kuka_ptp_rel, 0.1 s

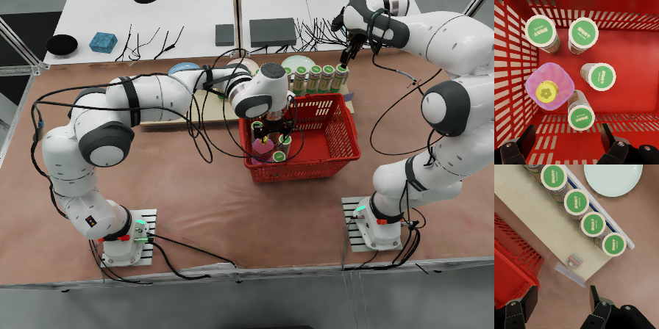R joints -8 -3 18 -111 0 109 -36, 539 -433 346, 0 0 -100, 71 -70 0, 66. L joints -49 23 -21 -94 4 118 -74, 250 -104 255, -2 -7 -100, 4 -100 7, 80. Camera -293 11 1165, 44 -1 -90, -6 -100 -2

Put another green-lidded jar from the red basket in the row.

R: GRIP(65.5)
L: PTP_REL {A1 -0.92, A2 1.07, A3 0.34, A4 0.35, A5 0.34, A6 0.23, A7 -1.98}
